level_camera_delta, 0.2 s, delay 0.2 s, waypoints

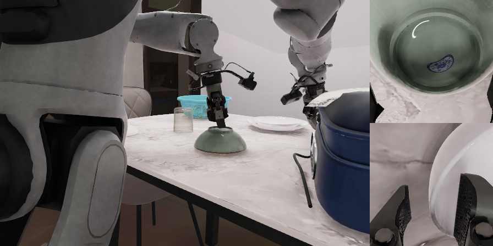R 444 176 896, 26 96 9, 91 -27 31, 33. L 101 146 785, 21 98 -1, -1 0 -100, 82. Camera 222, 0 18 98, 100 0 0

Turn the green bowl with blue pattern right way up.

R500500500500501500501 L501512497500501501501
